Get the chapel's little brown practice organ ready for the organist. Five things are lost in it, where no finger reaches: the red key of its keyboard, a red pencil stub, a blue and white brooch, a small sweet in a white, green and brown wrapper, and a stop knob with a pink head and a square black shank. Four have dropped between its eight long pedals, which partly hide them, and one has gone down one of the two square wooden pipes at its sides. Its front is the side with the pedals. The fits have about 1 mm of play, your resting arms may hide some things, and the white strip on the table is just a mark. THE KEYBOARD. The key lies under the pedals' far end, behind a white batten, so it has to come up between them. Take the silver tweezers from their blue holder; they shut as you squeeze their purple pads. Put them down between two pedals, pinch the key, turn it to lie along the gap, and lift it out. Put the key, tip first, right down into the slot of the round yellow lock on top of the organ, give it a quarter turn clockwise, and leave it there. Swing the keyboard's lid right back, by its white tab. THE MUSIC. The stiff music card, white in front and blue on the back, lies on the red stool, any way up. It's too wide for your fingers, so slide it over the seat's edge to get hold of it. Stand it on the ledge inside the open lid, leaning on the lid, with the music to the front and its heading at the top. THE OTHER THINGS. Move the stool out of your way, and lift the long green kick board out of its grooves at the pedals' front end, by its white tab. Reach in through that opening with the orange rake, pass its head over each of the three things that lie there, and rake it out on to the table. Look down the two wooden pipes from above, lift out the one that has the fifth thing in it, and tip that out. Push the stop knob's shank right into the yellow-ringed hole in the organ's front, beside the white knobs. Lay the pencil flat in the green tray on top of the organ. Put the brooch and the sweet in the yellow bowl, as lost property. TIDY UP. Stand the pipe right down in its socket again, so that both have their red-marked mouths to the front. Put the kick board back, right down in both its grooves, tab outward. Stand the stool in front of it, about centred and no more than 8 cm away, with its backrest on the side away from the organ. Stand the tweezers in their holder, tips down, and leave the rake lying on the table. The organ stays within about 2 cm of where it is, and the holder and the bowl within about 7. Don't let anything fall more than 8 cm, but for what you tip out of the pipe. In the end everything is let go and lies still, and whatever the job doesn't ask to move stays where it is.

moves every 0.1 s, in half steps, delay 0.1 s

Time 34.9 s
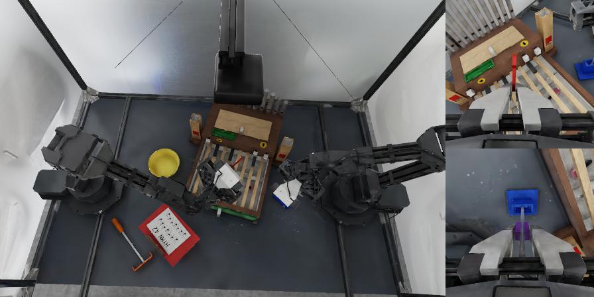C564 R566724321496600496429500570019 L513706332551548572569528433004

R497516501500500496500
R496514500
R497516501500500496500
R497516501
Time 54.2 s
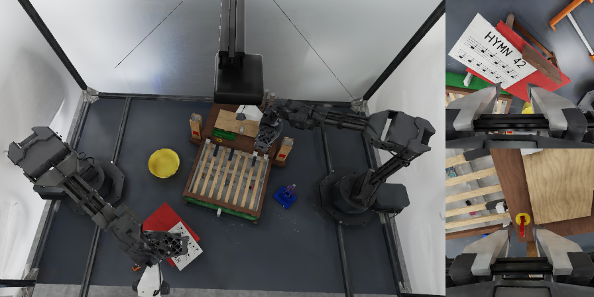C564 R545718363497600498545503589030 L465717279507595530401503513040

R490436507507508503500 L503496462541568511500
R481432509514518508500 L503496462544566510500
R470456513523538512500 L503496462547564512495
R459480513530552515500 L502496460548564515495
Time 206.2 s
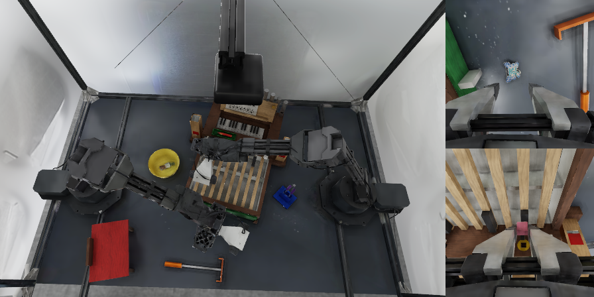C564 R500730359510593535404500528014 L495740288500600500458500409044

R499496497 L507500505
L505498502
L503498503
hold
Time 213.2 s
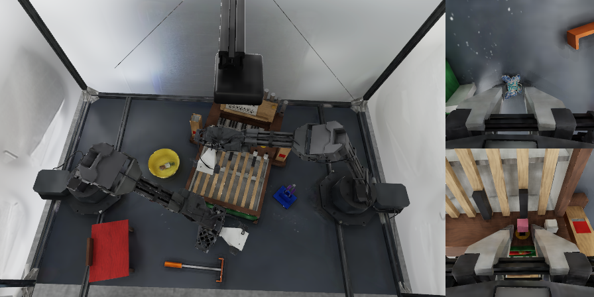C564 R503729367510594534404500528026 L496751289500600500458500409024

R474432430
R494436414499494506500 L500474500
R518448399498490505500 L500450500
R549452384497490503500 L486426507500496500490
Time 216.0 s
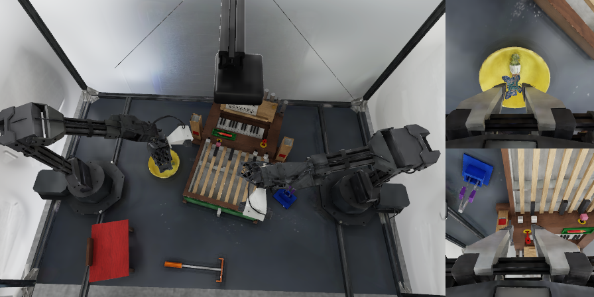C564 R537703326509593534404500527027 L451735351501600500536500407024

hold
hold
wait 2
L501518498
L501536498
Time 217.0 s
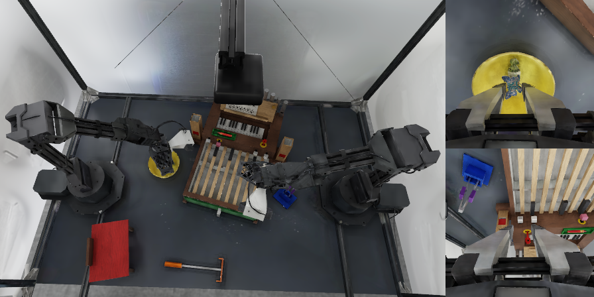C564 R537703326509593534404500527027 L451743350500600500536500407024

L500518500
L500508500
L500502500500500500516
L498500499500500500516
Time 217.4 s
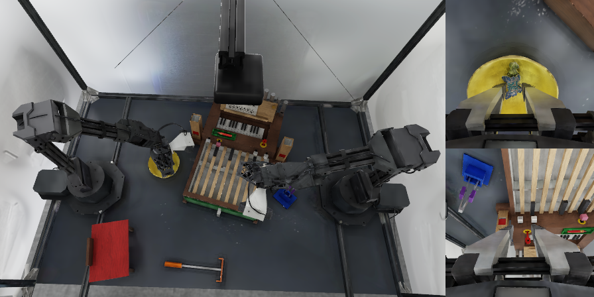C564 R537703326509593534404500527027 L451746350500600500536500407024

L500500500500500500513
hold
hold
hold
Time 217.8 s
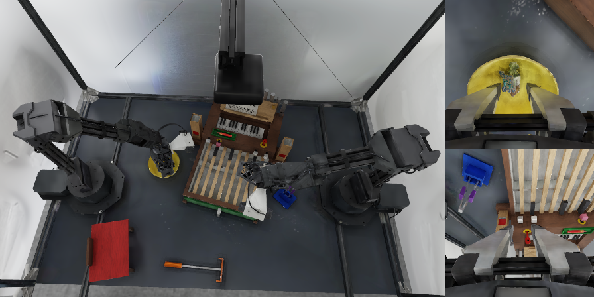C564 R537703326509593534404500527027 L451746350500600500536500407038

hold
L498468499
L500438500
L502414496502502496500
L511406496502504495500
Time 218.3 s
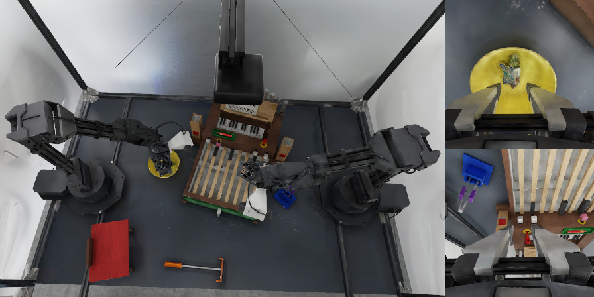C564 R537703326509593534404500527027 L449741350498600499536500407038

L501416457499526488500
L491426420494546484500
L482436392491558481500
L472446381490562483500
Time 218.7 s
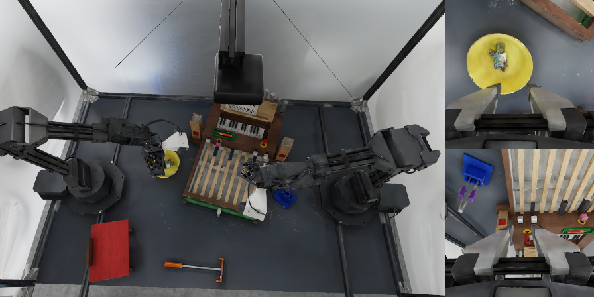C564 R537703326509593534404500527027 L448728341504600497518497402038

L465452380490564483500
L460454382488566482500
L453458383488568482500
L445464386488568484500
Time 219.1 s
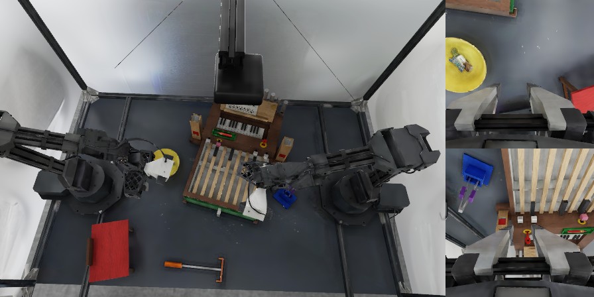C564 R537703326509593534404500527027 L443720322511599490483492402038

L433472390488570484496
L427474394488572482500
L417482400488572482500
L411486404488572482500
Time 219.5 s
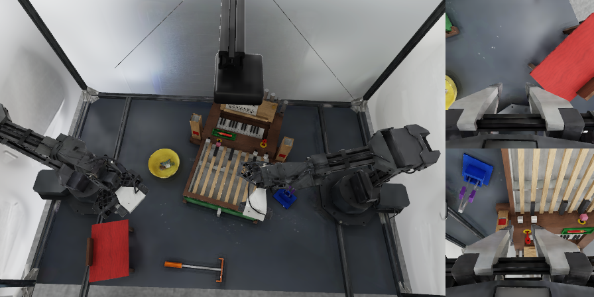C564 R537703326509593534404500527027 L431714301515596476438490423035

L407490409488572482500
L404490410488572482500
L407492413489570484500
L411494415489568484500
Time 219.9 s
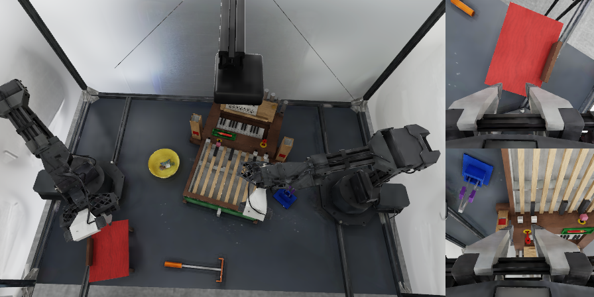C564 R537703326509593534404500527027 L414712284512592463409495459035

L441518441494544489500
L468540464496524494500
L492534483499508497500
L501518492
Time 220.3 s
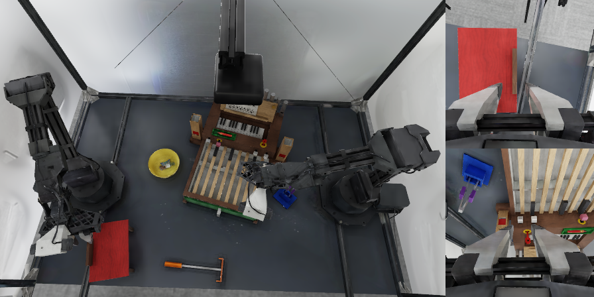C564 R537703326509593534404500527027 L404715275506590456401500485035

L502504495
L502502496
hold
L502500496
hold
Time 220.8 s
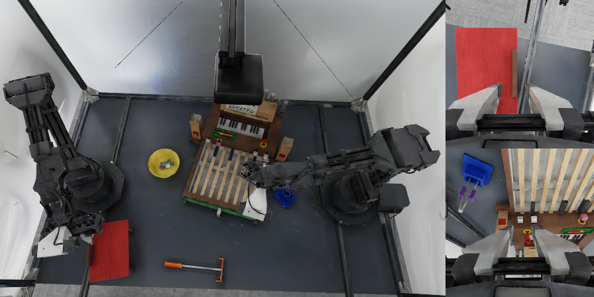C564 R537703326509593534404500527027 L404717275507590456401500485035

hold
hold
L502498496
hold
hold
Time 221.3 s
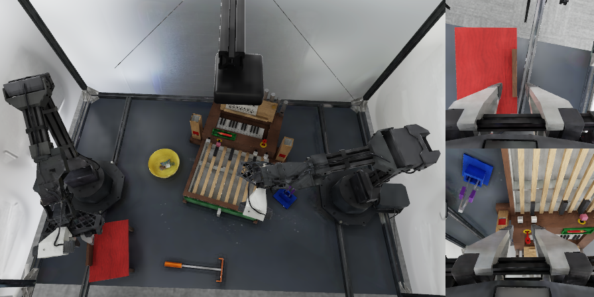C564 R537703326509593534404500527027 L404717275506590457401500485035

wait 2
L500516489
L503534479
L502550477
L500556480
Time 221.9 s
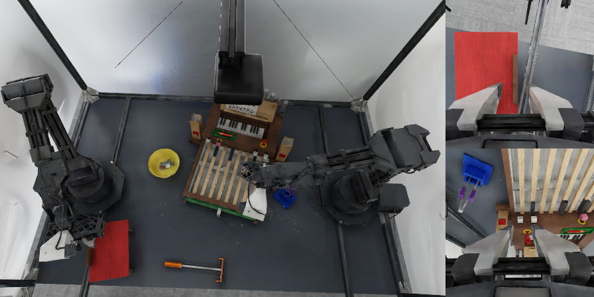C564 R537703326509593534404500527027 L404719272507589456401500485035

L498540490
L498522499
L496510505
L495508507
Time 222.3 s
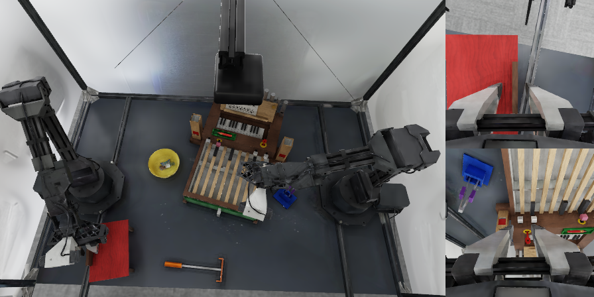C564 R537703326509593534404500527027 L405725269507589456401500485035

L495506507502500501465
L497506507502500501465
L498506505502500501480
L498504504500498500493
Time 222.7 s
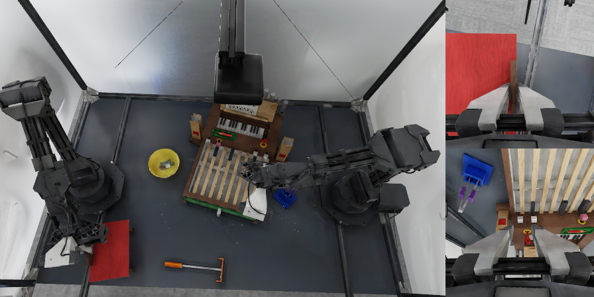C564 R537703326509593534404500527027 L404725269506590456401500485008

L498504504501500498493
L498504505502500501493
L498504504
hold
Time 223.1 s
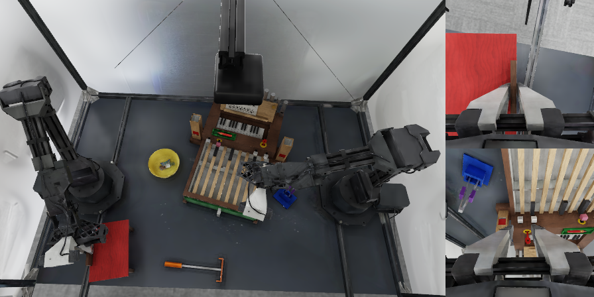C564 R537703326509593534404500527027 L404725269507589456401500485008

L500482504
L500460504
L514444504500492500493
L531434498495484498493
L569446506493466497493
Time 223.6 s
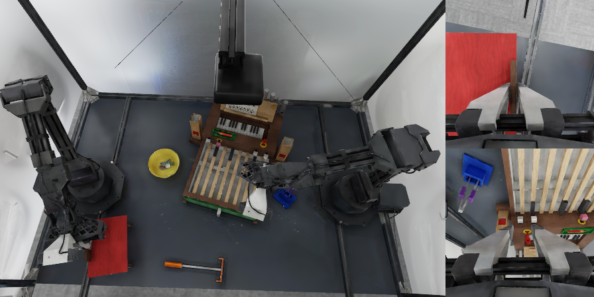C564 R537703326509593534404500527027 L404722273506591460401499484008

L598462515492452494493
L619474522493442495493
L621476523493440495493
L624476515493442495493
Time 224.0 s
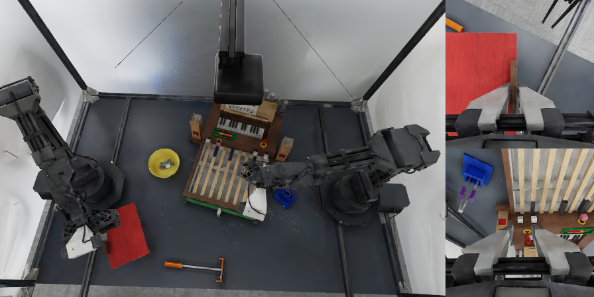C564 R537703326509593534404500527027 L418720278517591463410499457008

L626476512494444493493
L630476502494446493493
L632476499495448491493
L634476493495450491493
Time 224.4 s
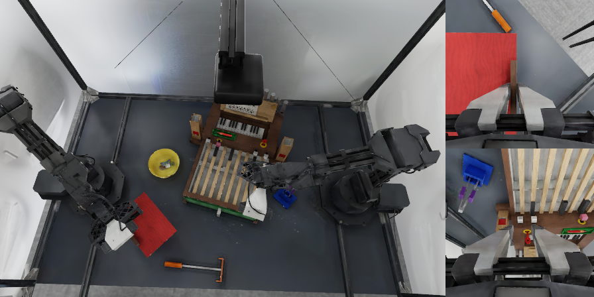C564 R537703326509593534404500527027 L438720281528592472430499428008

L633476491495452491493
L635474487495456491493
L635472487496460489493
L629474485498470490493
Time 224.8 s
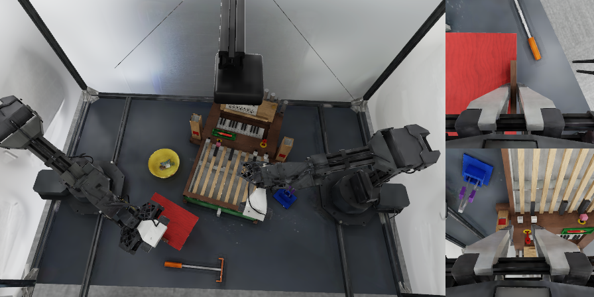C564 R537703326509593534404500527027 L458720281535592481454499411008

L623472484498476490493
L618472480496482489493
L618470480496486489493
L615472481496488489493
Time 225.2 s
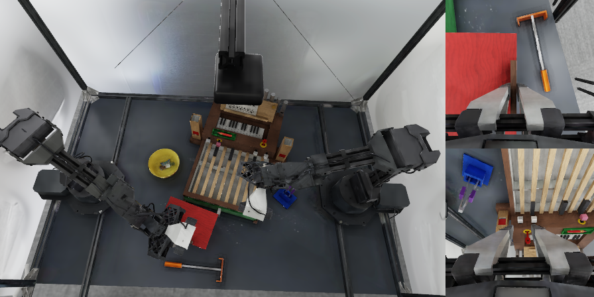C564 R537703326509593534404500527027 L474721279538592487466500406008

L610472483495490491493
L586482488495492491493
L563490491496496489493
L544496493496498489493
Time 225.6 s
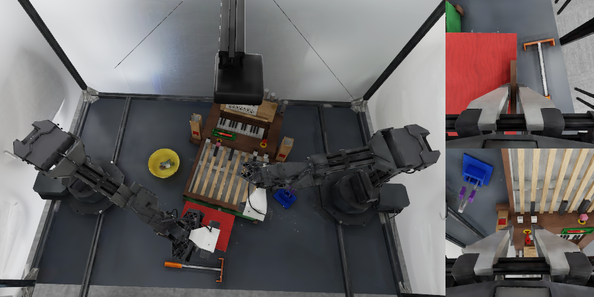C564 R537703326509593534404500527027 L489723277538592489473500404008

L537494495496500489493
L531496498496500489493
L523500502497500492493
L518498504498498495493
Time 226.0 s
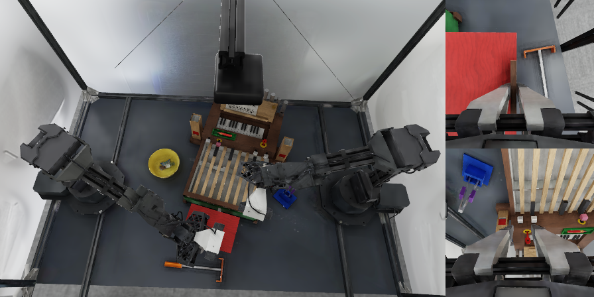C564 R537703326509593534404500527027 L493726275540591488472500404008

L514498504
L515494506
L513496506
L513494506
L513494506
L511496505
L511496505
L511496505
L511496505
L511496505
L511496505
L511496505
L512496507
L505498502
L499500497500500500493
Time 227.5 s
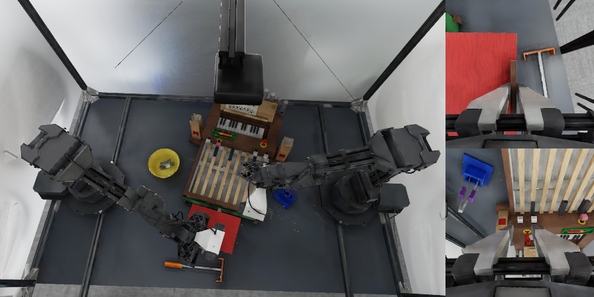C564 R537703326509593534404500527027 L493726275541590488472500404008

L501500498500500500531
L500498500500500500531
L502492501499500497523
L506492507499500497505
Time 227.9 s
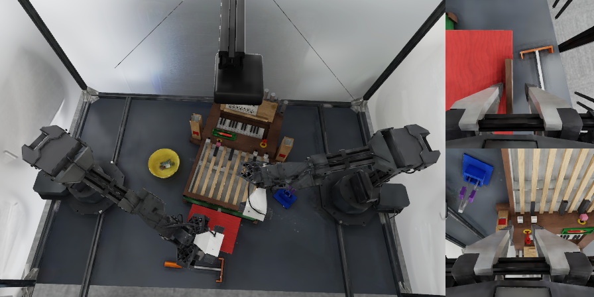C564 R537703326509593534404500527027 L492727274540591487471500404035

L508490512
L508492512
L508490512
L498470514
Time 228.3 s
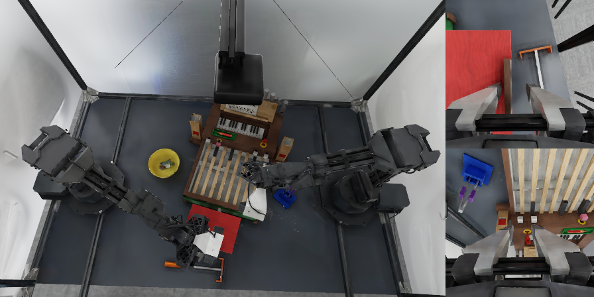C564 R537703326509593534404500527027 L492727273540591487471500404037

L490450518
L478428521
L475406517498498495500
L462400523497500492500
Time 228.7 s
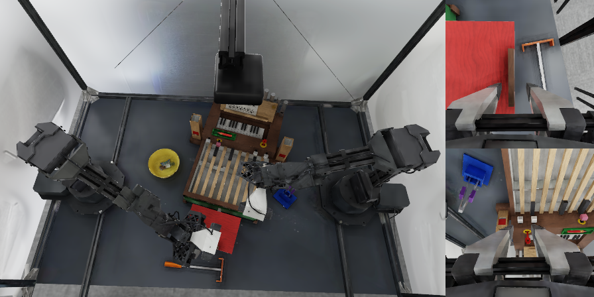C564 R537703326509593534404500527027 L489723276538592489472500404037

L448406529497500492500
L434414536497500492500
L424418539497502492500
L432432531497502492500
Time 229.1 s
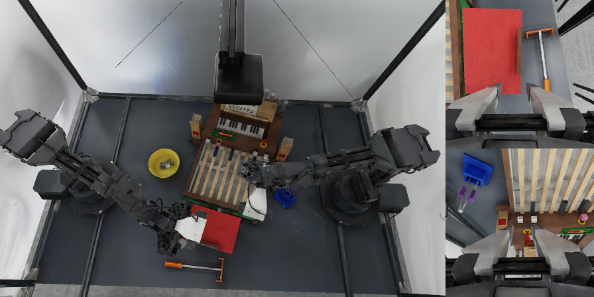C564 R537703326509593534404500527027 L479712282538592490473500404037

L446440524497502492500
L468458512498502495500
L488470503496502494500
L498478499498502495500
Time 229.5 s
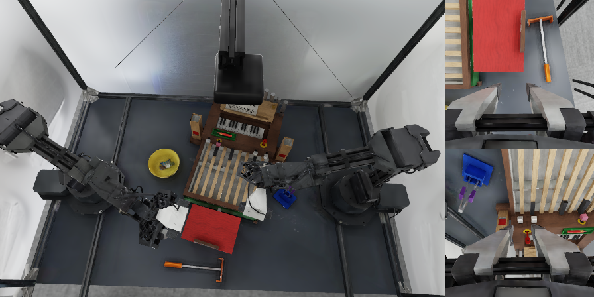C564 R537703326509593534404500527027 L470706286539592489473500404037

L503478497499502493500
L503478497497502492500
L504478495497502492500
L503482497498502495500
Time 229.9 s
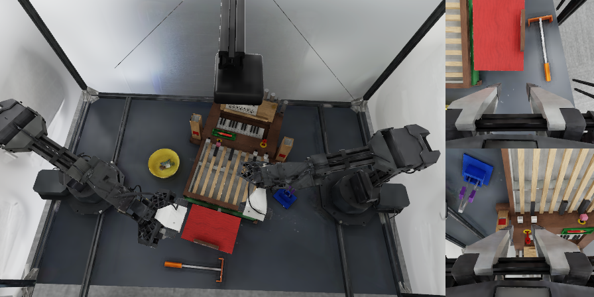C564 R537703326509593534404500527027 L469705286539591489473500404037

L503488499
L503492499
L505492498
L503494499
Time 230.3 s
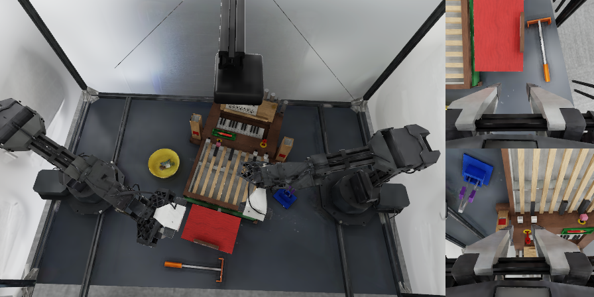C564 R537703326509593534404500527027 L469704286540591488472500404037

L503496499
L503496499
hold
hold
hold
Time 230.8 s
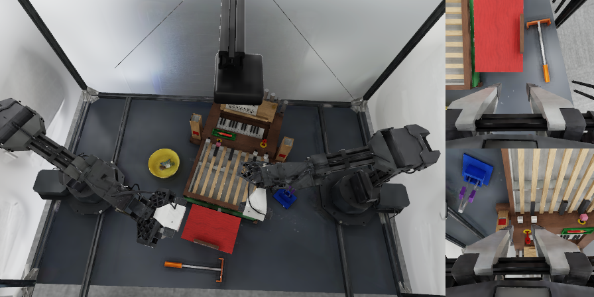C564 R537703326509593534404500527027 L470703286541591488472500404037

hold
hold
hold
hold
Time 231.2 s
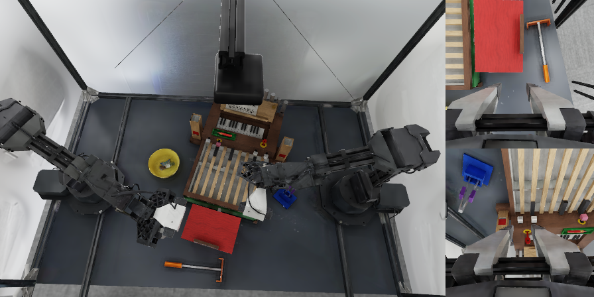C564 R537703326509593534404500527027 L470703286541590488472500404037

hold
hold
hold
hold
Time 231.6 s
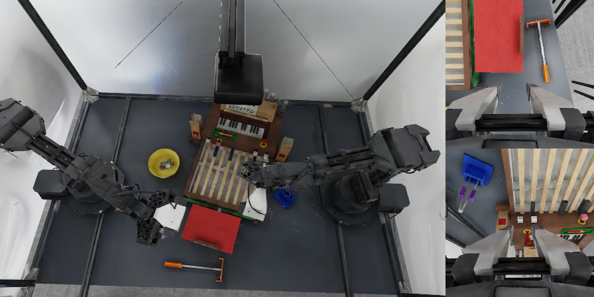C564 R537703326509593534404500527027 L470703286541590488472500404037

hold
hold
hold
hold
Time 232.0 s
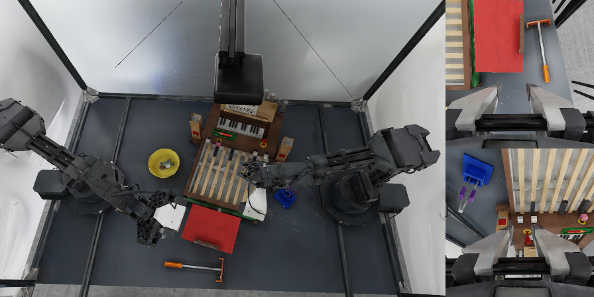C564 R537703326509593534404500527027 L470703286541590488472500404037

done
